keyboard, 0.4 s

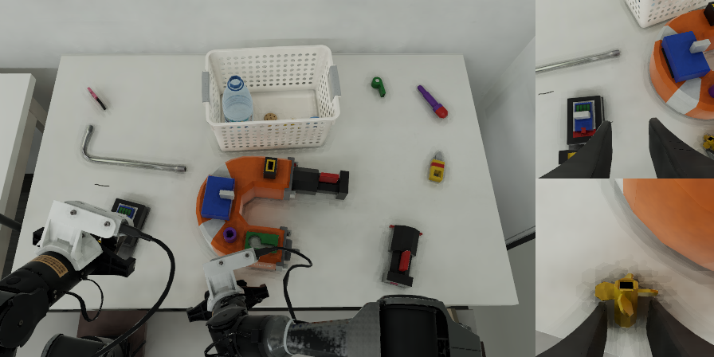R -71 840 113, -12 91 40, 96 1 28, 26. L -230 627 175, 22 74 64, 94 0 -33, 25. Camera 856, 1 92 39, 100 -1 0

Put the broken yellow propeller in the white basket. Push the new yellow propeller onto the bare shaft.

R> x3
